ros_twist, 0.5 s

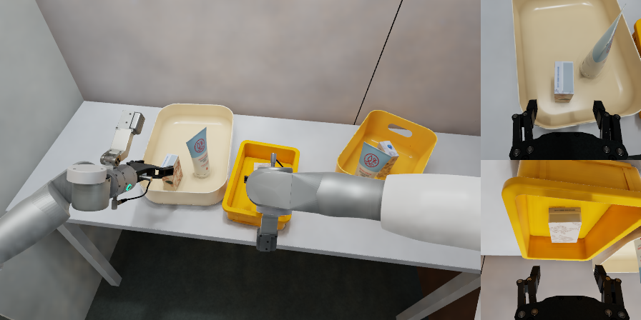R 534 -29 137, 64 2 -77, -3 100 0, 71. L 541 254 156, 74 -12 -66, -15 -99 1, 72. Camera 69 1 762, 64 5 -76, 8 -100 0

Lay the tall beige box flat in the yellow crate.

finished: true
